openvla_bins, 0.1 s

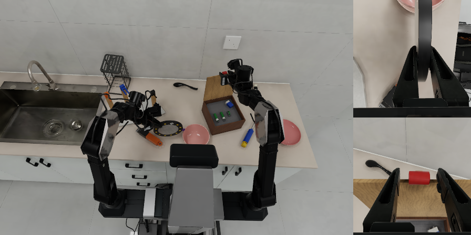R 251 -229 1040, -26 -58 77, 96 -22 15, 41. L -86 38 979, 69 32 65, 10 85 -52, 11. Camera 1051, 2 -53 -85

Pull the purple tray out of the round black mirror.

129 133 123 127 128 127 104 128 128 128 128 128 128 0
